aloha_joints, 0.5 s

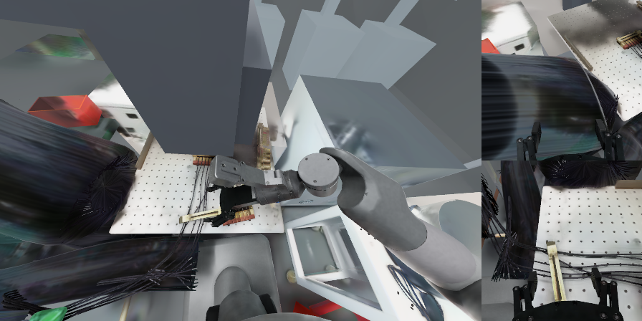R joints 16 38 -44 -122 14 41 46, 265 65 88, 2 80 -60, 100 -3 0, 70. L joints 75 51 -83 -97 -48 19 -71, 257 528 231, 71 -39 -58, -49 -87 -1, 70. Camera 175 37 453, 51 -14 -85, -10 -99 11
[1.316, 0.891, -1.445, -1.685, -0.833, 0.333, -1.233, 1.00, 0.276, 0.655, -0.764, -2.133, 0.248, 0.723, 0.800, 1.00]

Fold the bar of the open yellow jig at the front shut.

[1.316, 0.891, -1.445, -1.685, -0.833, 0.333, -1.233, 1.00, 0.619, 0.526, -1.186, -1.937, 0.398, 0.689, 0.628, 1.00]
